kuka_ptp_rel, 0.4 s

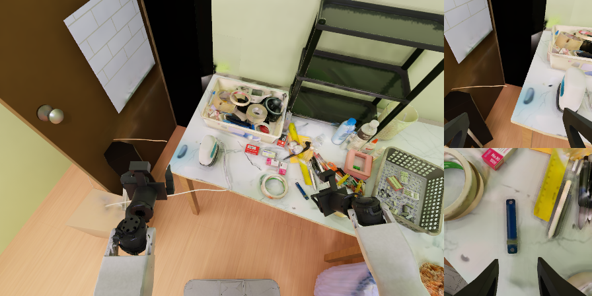R joints 21 -19 -4 108 6 -48 32, 435 -294 70, 52 23 -82, 38 -92 -1, 35. L joints -30 4 4 -127 3 26 0, 455 258 248, 94 2 -33, 1 -100 -3, 89. Torso joints -170. Base. Camera 162 60 835, 53 -1 -85, 0 -100 1

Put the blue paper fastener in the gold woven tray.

R: PTP_REL {A1 -2.05, A2 0.10, A3 1.69, A4 -3.05, A5 0.79, A6 1.69, A7 -0.35}
R: GRIP(36.1)
L: GRIP(89.2)
